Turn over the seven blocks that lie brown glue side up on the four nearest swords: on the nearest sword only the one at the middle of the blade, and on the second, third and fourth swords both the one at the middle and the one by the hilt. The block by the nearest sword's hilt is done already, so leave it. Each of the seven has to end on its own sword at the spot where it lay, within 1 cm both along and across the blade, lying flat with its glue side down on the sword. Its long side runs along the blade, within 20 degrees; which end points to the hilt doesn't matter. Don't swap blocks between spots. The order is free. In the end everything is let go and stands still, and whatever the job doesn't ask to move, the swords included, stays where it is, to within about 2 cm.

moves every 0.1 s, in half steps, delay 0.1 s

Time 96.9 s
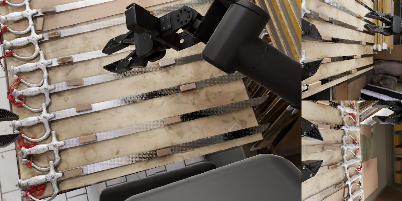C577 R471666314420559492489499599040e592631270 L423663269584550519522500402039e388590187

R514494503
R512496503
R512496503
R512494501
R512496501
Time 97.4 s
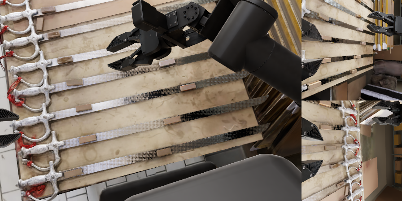C577 R474664315420559492489499599040e595630270 L423663269584550519522500402039e388590187

R508498500
hold
hold
hold
hold
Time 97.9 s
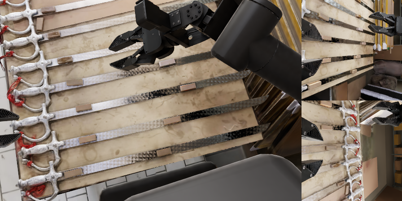C577 R476663315420559492489499599040e596630269 L423663269584550519522500402039e388590187

hold
hold
hold
hold
hold
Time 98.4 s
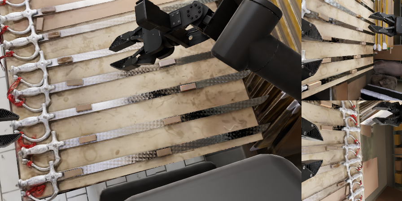C577 R476663315420559492489499599040e596630269 L423663269584550519522500402039e388590187

hold
hold
hold
hold
hold
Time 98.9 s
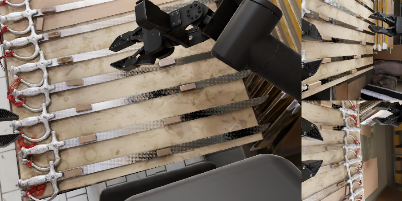C577 R476663315420559492489499599040e596630269 L423663269584550519522500402039e388590187

done
